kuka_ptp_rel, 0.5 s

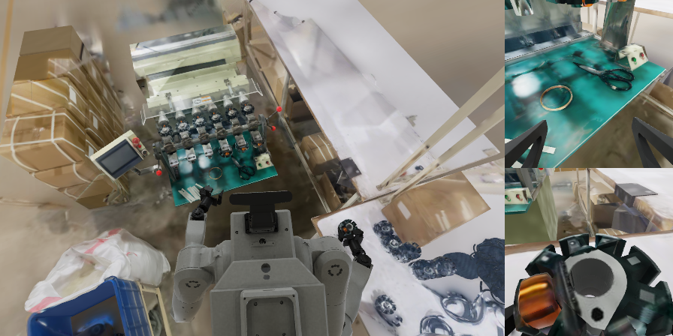R joints 43 -2 -39 102 -14 6 42, 232 -507 111, 93 8 -35, 8 -100 0, 83. L joints -21 16 0 -104 8 11 21, 499 221 146, 85 -40 -34, -42 -91 1, 88. Camera -122 39 1563, 47 -3 -88, -6 -100 0

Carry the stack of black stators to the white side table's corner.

R: PTP_REL {A1 -0.08, A2 -0.17, A3 -0.07, A4 0.26, A5 -0.60, A6 0.67, A7 0.16}
R: GRIP(90.0)
L: GRIP(89.7)
